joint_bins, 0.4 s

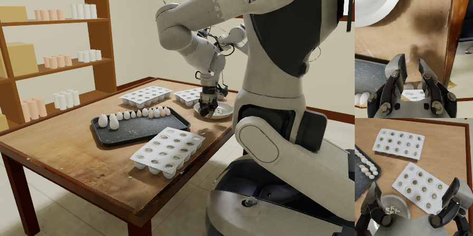R joints -99 -78 94 -128 -76 -4 64, 462 -238 250, 83 13 -54, 16 -99 0, 126. L joints 24 -73 22 -100 35 -10 -64, 255 42 60, 0 0 -100, -98 22 0, 23. Camera -212 1019 509, 50 -77 -39, -84 -54 0

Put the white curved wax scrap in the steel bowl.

128 128 128 128 128 128 128 255 123 147 139 112 142 119 137 46
